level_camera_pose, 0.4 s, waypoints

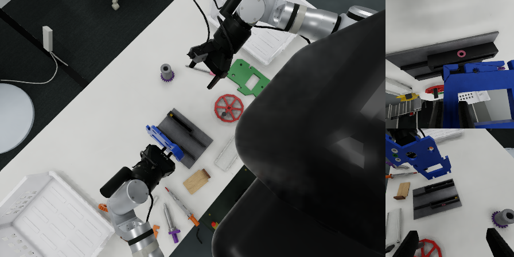R 31 706 320, -56 67 -49, -60 9 80, 91. L -94 814 73, 36 73 58, -70 -20 68, 20. Camera 932, 0 98 19, 100 0 0
R508676330444567451440509580091 L477704268536573558430480568020

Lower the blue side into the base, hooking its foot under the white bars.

L477703269537572558430480568000
